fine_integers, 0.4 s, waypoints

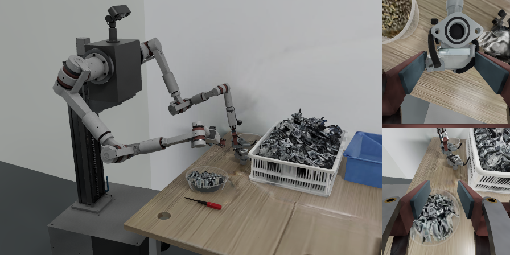R 638 -160 227, 2 82 -57, 100 -3 0, 44. L 643 251 86, 19 6 -98, 28 -96 0, 66. Base. Head 0 54. Camera 1037 -1708 892, -30 89 -34, 95 32 0
63828,-15988,22716,-16667,-16229,-8673,4381,64327,25136,8637,-30654,-4445,-3004,6563,0,0,0,0,9499

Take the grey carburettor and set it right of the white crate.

63837,-15988,22718,-16661,-16237,-8679,4424,64576,23415,17416,-30891,-3579,-3112,2512,-1,1,5,0,9488
